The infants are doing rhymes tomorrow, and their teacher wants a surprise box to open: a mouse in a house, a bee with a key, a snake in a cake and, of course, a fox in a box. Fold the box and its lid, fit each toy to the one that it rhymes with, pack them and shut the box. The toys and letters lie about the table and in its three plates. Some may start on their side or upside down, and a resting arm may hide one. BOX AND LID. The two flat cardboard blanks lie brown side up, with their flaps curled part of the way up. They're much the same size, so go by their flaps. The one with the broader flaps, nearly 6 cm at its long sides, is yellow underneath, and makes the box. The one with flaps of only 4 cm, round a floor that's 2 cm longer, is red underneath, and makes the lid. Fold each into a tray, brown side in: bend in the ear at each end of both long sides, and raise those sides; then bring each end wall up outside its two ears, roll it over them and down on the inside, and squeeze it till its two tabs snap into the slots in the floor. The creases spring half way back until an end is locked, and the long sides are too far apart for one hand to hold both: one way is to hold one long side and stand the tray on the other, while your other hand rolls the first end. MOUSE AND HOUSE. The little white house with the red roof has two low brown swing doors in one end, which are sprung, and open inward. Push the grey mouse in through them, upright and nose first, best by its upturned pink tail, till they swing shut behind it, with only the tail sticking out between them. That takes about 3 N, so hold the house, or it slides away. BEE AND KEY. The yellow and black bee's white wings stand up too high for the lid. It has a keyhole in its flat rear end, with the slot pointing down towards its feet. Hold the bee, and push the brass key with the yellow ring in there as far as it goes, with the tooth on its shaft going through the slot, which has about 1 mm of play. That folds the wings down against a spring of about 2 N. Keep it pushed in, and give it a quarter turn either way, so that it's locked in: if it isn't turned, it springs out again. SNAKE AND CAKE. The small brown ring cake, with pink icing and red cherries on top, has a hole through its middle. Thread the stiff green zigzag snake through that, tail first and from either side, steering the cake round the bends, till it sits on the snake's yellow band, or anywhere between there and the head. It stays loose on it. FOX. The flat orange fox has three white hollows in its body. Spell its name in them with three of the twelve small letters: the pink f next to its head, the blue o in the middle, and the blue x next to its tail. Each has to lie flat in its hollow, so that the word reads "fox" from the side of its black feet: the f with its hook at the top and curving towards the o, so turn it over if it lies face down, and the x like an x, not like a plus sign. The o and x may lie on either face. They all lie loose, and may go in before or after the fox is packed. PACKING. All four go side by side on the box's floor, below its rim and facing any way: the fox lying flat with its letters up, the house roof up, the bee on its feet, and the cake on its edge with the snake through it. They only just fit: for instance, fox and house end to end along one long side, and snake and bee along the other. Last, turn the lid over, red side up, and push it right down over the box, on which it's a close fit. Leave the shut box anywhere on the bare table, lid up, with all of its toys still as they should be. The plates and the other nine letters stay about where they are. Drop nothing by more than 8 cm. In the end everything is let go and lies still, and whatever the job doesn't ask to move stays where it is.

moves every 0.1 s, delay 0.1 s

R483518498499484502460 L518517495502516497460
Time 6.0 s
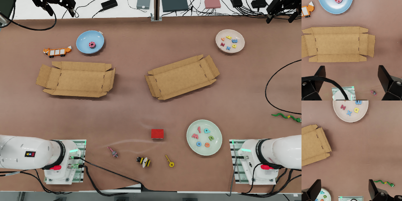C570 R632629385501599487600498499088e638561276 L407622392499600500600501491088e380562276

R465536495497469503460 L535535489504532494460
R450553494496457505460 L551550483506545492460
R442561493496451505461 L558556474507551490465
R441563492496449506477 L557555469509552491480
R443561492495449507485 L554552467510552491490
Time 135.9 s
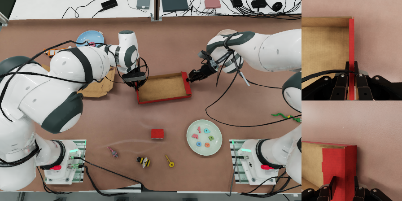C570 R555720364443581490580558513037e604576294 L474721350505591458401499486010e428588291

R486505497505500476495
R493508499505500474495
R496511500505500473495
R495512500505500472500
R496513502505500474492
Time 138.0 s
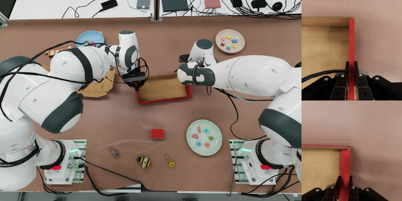C570 R554725363498600499599502516018e588581281 L474721350505591458401499486010e428588291

R496503502
R496502501
R496501501
R496501501
R496501501
R496501501
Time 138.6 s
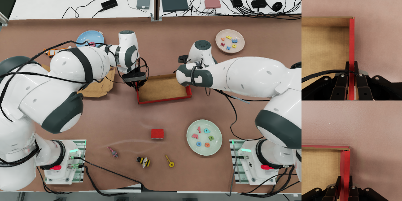C570 R554726364499600499599501515018e586582281 L474721350505591458401499486010e428588291

R496501501
R496501501
R496501501
R496501501
R496501501
R496501501501499499482
R496501501501499499482
R496501501501499499483
R494501500501499499490
R494501500501499499490
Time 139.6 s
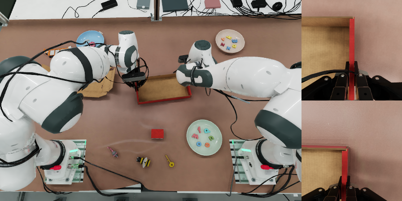C570 R554726364500600499599500515010e586583281 L474721350505591458401498486010e428588291

R494501500501499499490
R495501500
R495501500
R495501500
R495501500
R495501500
R495501500
R495501500
R495501500
R495501500
R495501500
R495501500
R495501500
R494501500
R494501500
R494501500
R494501500
R494501500
R494501500501500500514
R494501500501500500510
R494501500501500500510
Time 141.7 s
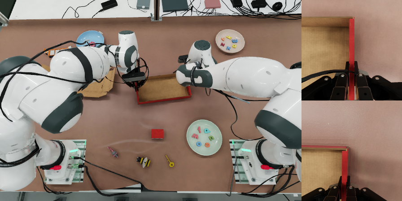C570 R554726364500600499599500516015e586583281 L474721350505591458401499486010e428588291

R496501501
R496499501 L497502500
R496497501 L497502500
R496497501 L497502500
R496497501 L497502500
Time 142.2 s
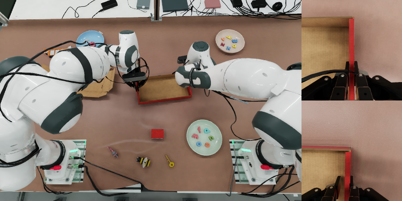C570 R554727364501600500599499516020e585584281 L475721349505591458401499487010e428588290

R497497501 L498501501
R497497501
R498499500
R498501500
R499502499
R499502499
R499502499
R499502499
R499502499
R499502499
hold
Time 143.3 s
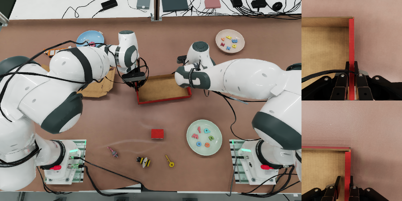C570 R553727364501600501599499516020e585584281 L474721349505591458401499486010e428588291

hold
R500501499499500500479
R500501499499499500479
R500501499499499500481
R498500498499499500490 L504499500
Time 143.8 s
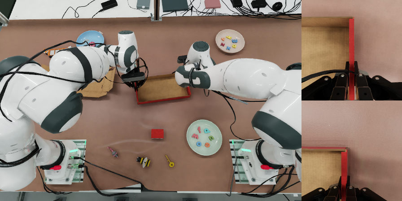C570 R553727364501600501599499515010e585584281 L473721349504591458401498486010e428588291

R498500498499499500490 L504499500
R498500498499499500490 L504499500
R498500498 L504499500
R498500498 L504499500
R498500498 L504499500
R498500498 L504499500
R498500498 L504499500
R498500498 L504499500
R498500498 L504499500
R498500498 L504499500
R498500498 L504499500
R498500498 L504499500
R498500498 L504499500
R498500498 L504499500
R498500498 L504499500
R498500498 L504499500
R498500498 L504499500
R498500498 L504499500
R498500498 L504499500
R498500498 L504499500500500500520
R498500498 L504499500500500500520
R498500498 L504499500500500500520
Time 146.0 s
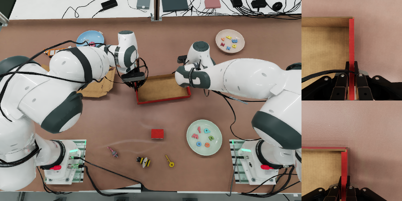C570 R553727364501600501599499515010e585584281 L473721349505591458401498486015e428588291

L501500500500500500510
R503500499
R503500499
R503500499
R503500499
R503500499
R503500499
R503500499
R503500499
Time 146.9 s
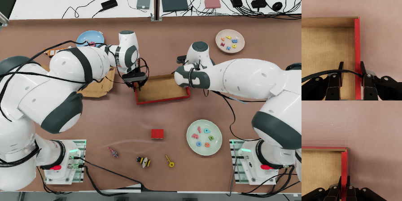C570 R552727364500600500599500515010e585584281 L474721349505591458401499487030e428588291

R503500500
R503500500
R503501500
R503501500
R503501500
R503501500
R503501500
R503500500
R503500500
R502500500
